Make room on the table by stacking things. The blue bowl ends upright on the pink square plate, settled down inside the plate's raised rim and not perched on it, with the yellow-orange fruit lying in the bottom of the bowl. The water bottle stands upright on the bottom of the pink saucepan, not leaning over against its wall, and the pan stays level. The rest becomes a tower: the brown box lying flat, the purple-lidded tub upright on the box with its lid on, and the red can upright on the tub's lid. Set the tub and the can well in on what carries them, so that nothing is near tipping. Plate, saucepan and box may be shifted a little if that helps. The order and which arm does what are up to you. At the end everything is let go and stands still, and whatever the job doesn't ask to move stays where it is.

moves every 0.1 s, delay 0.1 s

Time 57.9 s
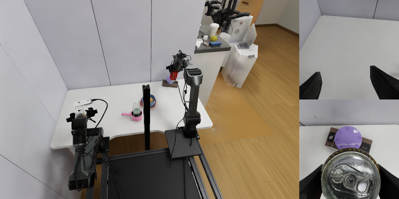C545 R555690526495588548599499513066 L402678401470554579593496538073

hold
R499502500
R500502500
R500502499
R501502499
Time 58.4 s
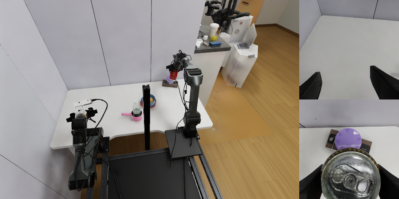C545 R555690526495588548599499513066 L402678401470554579593496538073

hold
hold
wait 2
R499499508
R497498515
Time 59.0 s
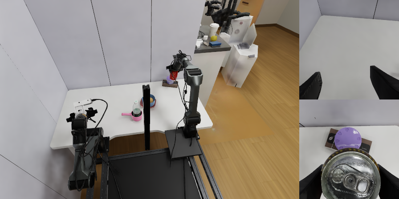C545 R555690526495587548599499513066 L402678401470554579593496538073

R495499525
R495504529
R494510529497499500490
R494514527497499500490
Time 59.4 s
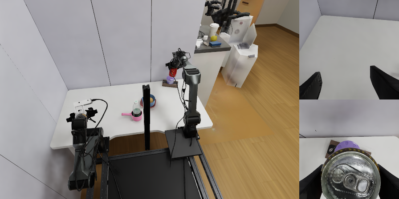C545 R554688536495586551599498513066 L402678401470554579593496538073

R495520520497499500490
R495524515497499500490
R496525508497499500490
R497523504
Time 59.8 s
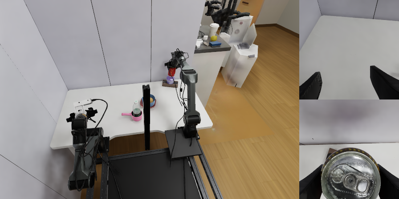C545 R553695542495587549599498513066 L402678401470554579593496538073

R498517502
R498513501
R498510500
R498507500
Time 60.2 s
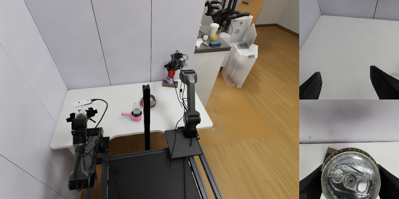C545 R553698543495587549599498513066 L402678401470554579593496538073

R498505500
R498504500
R498504500
R498504500
R498504500
R498503500
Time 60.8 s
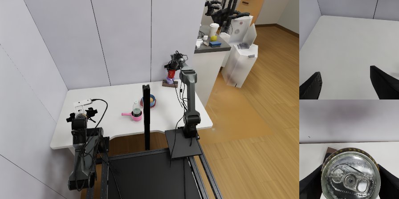C545 R553699543495587549599498514066 L402678401470554579593496538073

R498502500
hold
hold
hold
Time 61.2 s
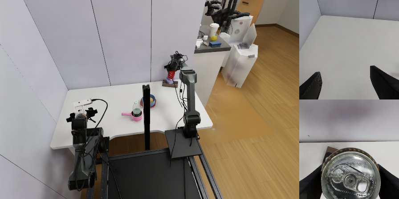C545 R552700543495588548599498514066 L402678401470554579593496538073

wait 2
R500499501500500500530
R500499501500500500530
R500500500500500500524
R501506497498500500505
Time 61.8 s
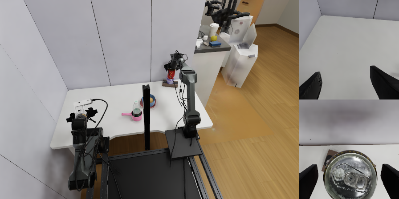C545 R552697544494586551599498514094 L402678401470554579593496538073

R501509496497500500500
R501508496497500500500
R501507497
R501506497
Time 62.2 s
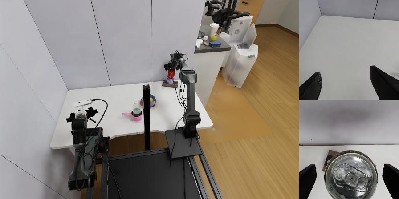C545 R552698544494586550599499514094 L402678401470554579593496538073

R501506497
R501505498
R500504499
R500503499
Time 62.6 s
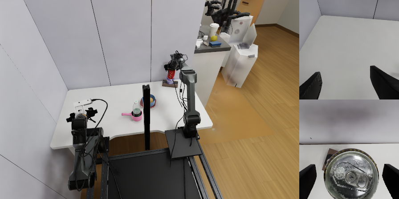C545 R552699543494587549599499514094 L402678401470554579593496538073

hold
hold
hold
R501490495
R501479489
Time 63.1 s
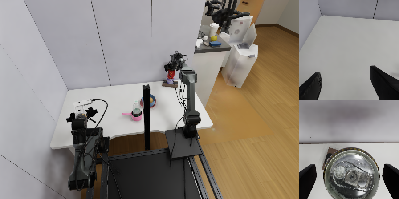C545 R552699543494587548599499514094 L402678401470554579593496538073

R502464482
R503452477
R504451469
R505455463
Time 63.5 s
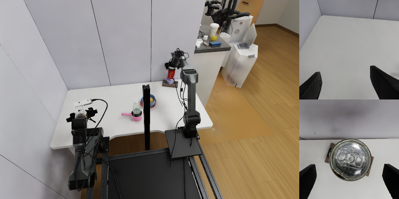C545 R553687536494588548599499514094 L402678401470554579593496538073

R505466463
R504474466
R503484479
R501491490
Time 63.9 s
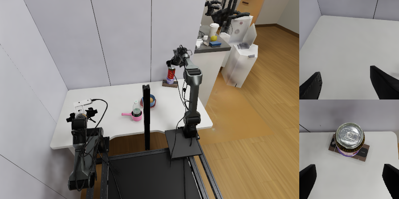C545 R555678525494587548599499514094 L402678401470554579593496538073

R500495496
R500497498
R500496498
R500495499
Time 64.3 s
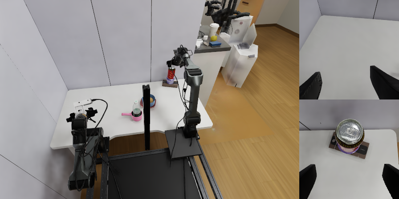C545 R555678525494588548599499514094 L402678401470554579593496538073

R500495499
R500497499
hold
hold
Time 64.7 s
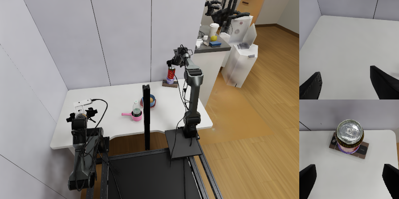C545 R555677524494587549599499514094 L402678401470554579593496538073

hold
hold
hold
hold
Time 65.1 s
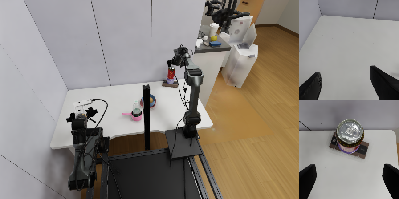C545 R555677524494587548599499514094 L402678401470554579593496538073

hold
hold
hold
hold
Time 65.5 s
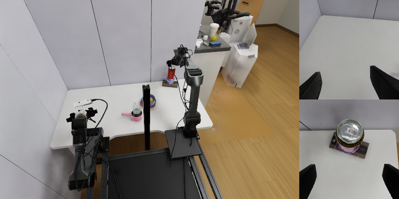C545 R555677524494587548599499514094 L402678401470554579593496538073

hold
hold
hold
hold
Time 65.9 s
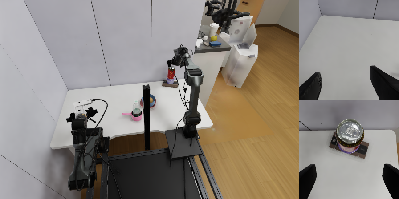C545 R555677524494587548599499514094 L402678401470554579593496538073

done
